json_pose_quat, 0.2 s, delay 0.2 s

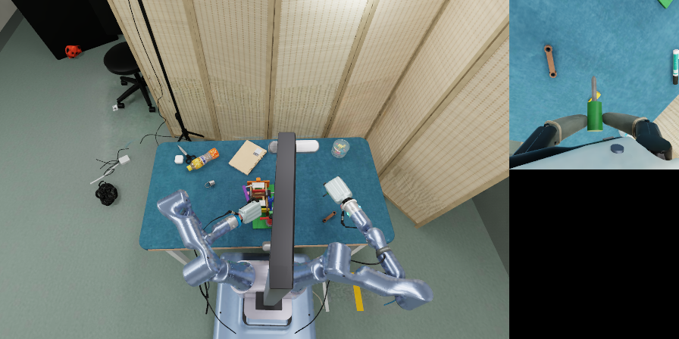R 367 -303 271, 33 -4 -94, 80 55 25, 15, tips -6 77 131, -4 117 139, -12 86 85, -30 86 81, -49 91 78. L 329 78 184, 65 14 -75, 26 -97 4, 13, tips -8 76 132, -6 115 139, 5 86 85, 23 87 81, 41 93 78. Camera -154 43 1403, 49 1 -87, -1 -100 -1
{"right": {"position": [0.367, -0.303, 0.271], "rotation": [0.154, 0.471, 0.866, 0.062], "gripper": 0.015, "thumb": [-0.006, 0.077, 0.131], "index": [-0.004, 0.117, 0.139], "middle": [-0.012, 0.086, 0.085], "ring": [-0.030, 0.086, 0.081], "little": [-0.049, 0.091, 0.078]}, "left": {"position": [0.329, 0.078, 0.184], "rotation": [0.028, -0.927, -0.127, -0.352], "gripper": 0.013, "thumb": [-0.008, 0.076, 0.132], "index": [-0.006, 0.115, 0.139], "middle": [0.005, 0.086, 0.085], "ring": [0.023, 0.087, 0.081], "little": [0.041, 0.093, 0.078]}}

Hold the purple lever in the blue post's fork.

{"right": {"rotation": [0.154, 0.471, 0.867, 0.062], "gripper": 0.000, "thumb": [-0.006, 0.077, 0.132], "index": [-0.004, 0.117, 0.138]}, "left": {"position": [0.336, 0.029, 0.190], "rotation": [0.010, -0.930, -0.072, -0.361], "gripper": 0.000}}
